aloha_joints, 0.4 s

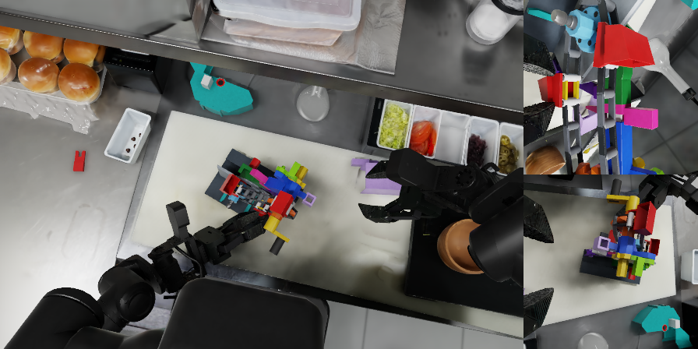R joints -61 -76 58 -133 -41 50 51, 365 -170 282, 5 52 -85, 100 -8 1, 55. L joints 36 25 -15 -123 55 18 -6, 293 23 107, 67 -66 -35, -22 -62 75, 31. Camera 153 -9 1110, 23 6 -97, 23 -97 0
[0.635, 0.428, -0.261, -2.149, 0.960, 0.313, -0.096, 0.32, -1.066, -1.318, 1.020, -2.324, -0.723, 0.870, 0.895, 0.59]

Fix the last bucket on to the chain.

[0.622, 0.450, -0.248, -2.167, 0.991, 0.360, -0.078, 0.16, -1.066, -1.318, 1.020, -2.324, -0.723, 0.870, 0.895, 0.60]
